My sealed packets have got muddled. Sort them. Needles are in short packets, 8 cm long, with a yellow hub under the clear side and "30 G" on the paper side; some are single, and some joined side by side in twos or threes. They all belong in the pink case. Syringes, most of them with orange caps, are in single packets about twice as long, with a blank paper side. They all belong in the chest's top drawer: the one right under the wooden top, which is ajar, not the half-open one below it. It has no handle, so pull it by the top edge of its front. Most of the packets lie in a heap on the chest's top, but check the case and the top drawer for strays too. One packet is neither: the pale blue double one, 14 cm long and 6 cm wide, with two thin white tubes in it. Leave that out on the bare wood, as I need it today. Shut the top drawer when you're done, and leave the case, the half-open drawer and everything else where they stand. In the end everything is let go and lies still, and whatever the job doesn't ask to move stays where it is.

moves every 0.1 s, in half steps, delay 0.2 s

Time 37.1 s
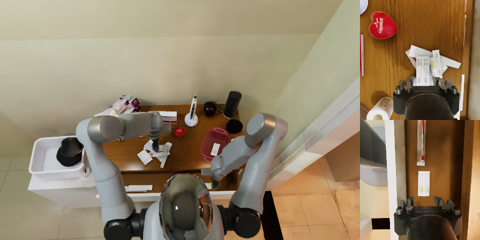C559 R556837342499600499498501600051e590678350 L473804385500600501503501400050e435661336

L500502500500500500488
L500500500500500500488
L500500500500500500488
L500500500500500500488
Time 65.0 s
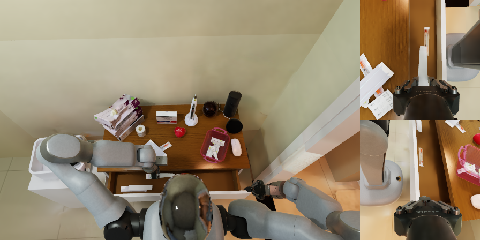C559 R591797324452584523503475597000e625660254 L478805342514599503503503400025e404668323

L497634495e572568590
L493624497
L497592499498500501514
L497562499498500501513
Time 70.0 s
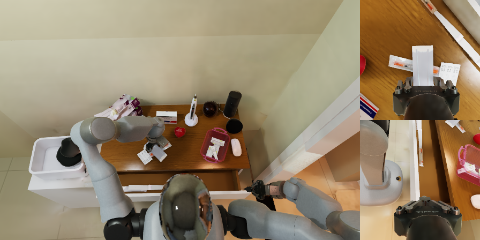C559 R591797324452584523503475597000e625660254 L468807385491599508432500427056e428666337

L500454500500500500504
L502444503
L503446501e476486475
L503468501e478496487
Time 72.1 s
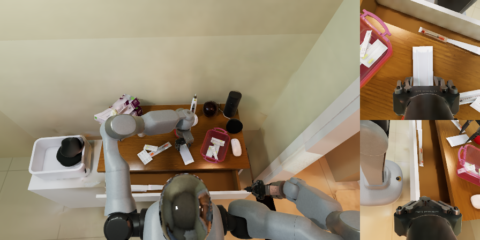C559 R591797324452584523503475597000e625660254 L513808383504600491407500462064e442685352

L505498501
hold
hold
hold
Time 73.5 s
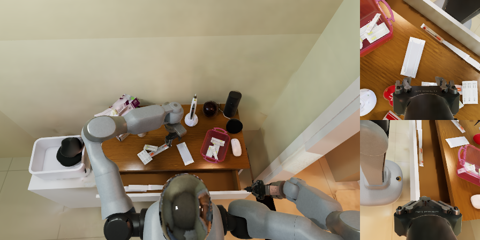C559 R591797324452584523503475597000e625660254 L495793385504600495425500433063e423681345

L369496506503434505495
L376496506503438505500
L411496507502456503500
L442498504501472502500
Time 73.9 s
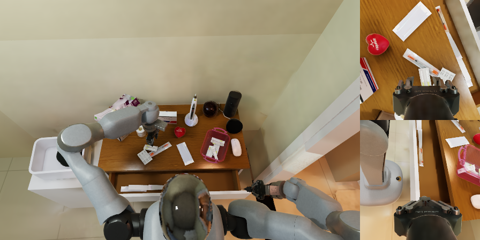C559 R591797324452584523503475597000e625660254 L467792388501600499468499405052e406680334

L473498502503486501500e498482485
L491498501e505480492
hold
hold
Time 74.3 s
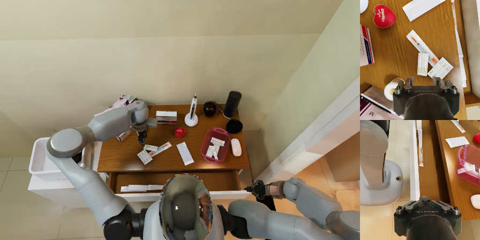C559 R591797324452584523503475597000e625660254 L456791389500600501485501401052e400679329

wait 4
L509524499498504501500
L519546496498508501500
L521574492498508501500
L520586495499508498500
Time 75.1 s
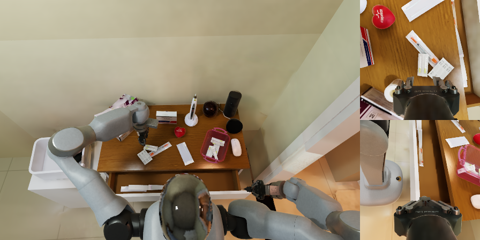C559 R591797324452584523503475597000e625660254 L458794389500600501483501401052e402679330

L512572493e525514527
L501548497e525498518
L495524503
L497516502
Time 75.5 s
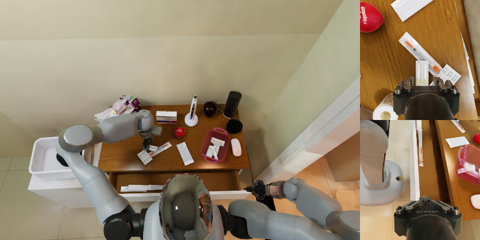C559 R591797324452584523503475597000e625660254 L461808388501600500479500402052e405684336

L500508500
L498504501e508494502
Le508492502
hold
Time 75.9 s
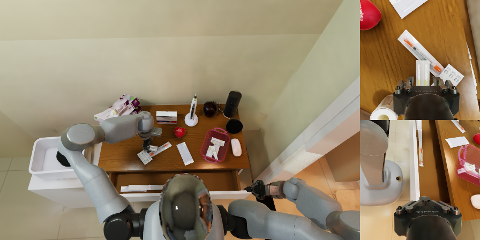C559 R591797324452584523503475597000e625660254 L461811388500600500479500402052e407684337

hold
hold
L498502501501498502494
L498502501501500502494
L501502497500500500488
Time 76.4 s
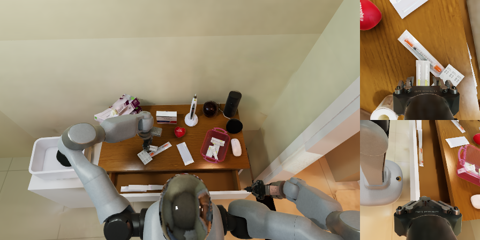C559 R591797324452584523503475597000e625660254 L461811388500600500479500402051e408683337

L500502496498500501488
L500502496498500501488
L500502496500500500488
L500504496499500498488
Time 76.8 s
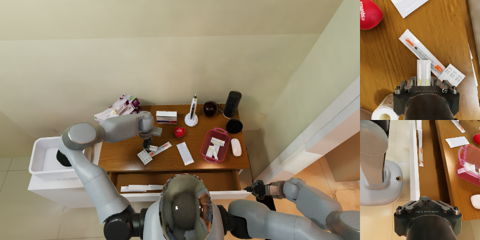C559 R591797324452584523503475597000e625660254 L461811389500600501479501402038e408683337

L500502496497500499494
L500502496498500501494
L500502496498500501494
L500502496500500500504
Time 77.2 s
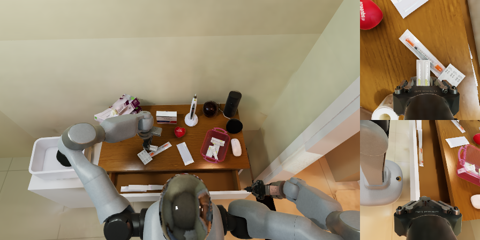C559 R591797324452584523503475597000e625660254 L461811389500600501479501402036e408683337

L500502496
L500502496
L500502496
L500502496
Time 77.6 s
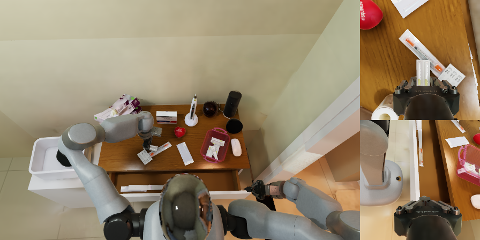C559 R591797324452584523503475597000e625660254 L461811389500600501479501402036e408682337

L500502496
L500502496
L500480496
L500458496
L502414503
L503388505e506432459
L506402510e512438465
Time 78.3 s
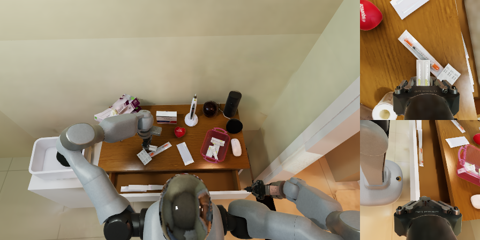C559 R591797324452584523503475597000e625660254 L460806387499600499479499402036e407679335

L501434506
L499468503
L501486506
L502496503
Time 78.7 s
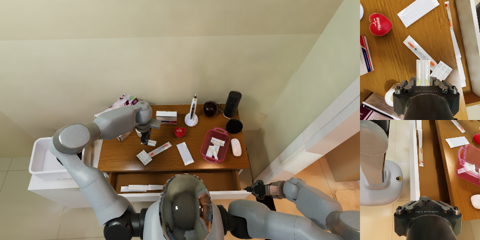C559 R591797324452584523503475597000e625660254 L460790387500600500479500402036e408670329

L502496503
L502496503
L502496503
L502496503
L502496503
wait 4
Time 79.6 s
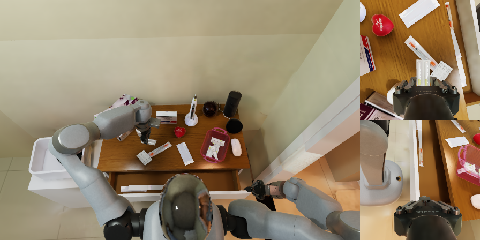C559 R591797324452584523503475597000e625660254 L460789388500600500479500402036e409669329

L528496500501510497500
L554490501504520495500
L596484501507536491500
L626480500510548489500
L640484500510550489500
L639488499509548488500
